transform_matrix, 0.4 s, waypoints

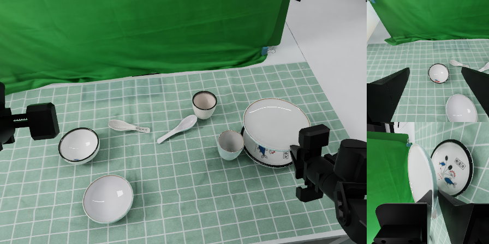R 292 -302 132, 85 12 -51, -51 -6 -86, 7. L 349 294 295, 75 1 -66, 0 -100 0, 86. Camera -20 13 758, 56 -7 -82, -12 -99 0
right matrix: 0.133 -0.511 0.849 0.292 -0.991 -0.063 0.117 -0.302 -0.007 -0.857 -0.515 0.132; gripper: 0.007
left matrix: 0.665 0.004 0.747 0.349 0.000 -1.000 0.006 0.294 0.747 -0.004 -0.665 0.295; gripper: 0.086

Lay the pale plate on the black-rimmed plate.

right matrix: 0.087 -0.499 0.862 0.295 -0.996 -0.043 0.075 -0.316 0.000 -0.865 -0.501 0.079; gripper: 0.000
